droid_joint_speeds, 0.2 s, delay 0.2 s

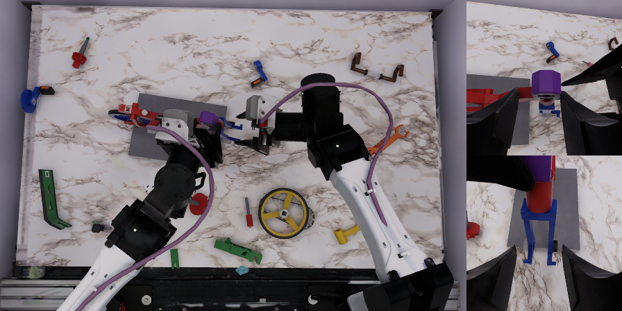R joints 19 113 90 -21 -59 -41, 416 -23 172, 9 93 -35, 100 -9 0, 54. L joints -37 90 70 1 -21 -25, 415 49 234, 92 -25 -32, -16 -95 29, 44. Camera 301 0 853, 8 -1 -100, 0 -100 1

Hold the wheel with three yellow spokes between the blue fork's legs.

[0.00, 0.00, 0.00, 0.00, 0.00, 0.00, 0.40, -0.17, -0.33, -0.23, -0.18, -0.13, 0.03, 0.50]
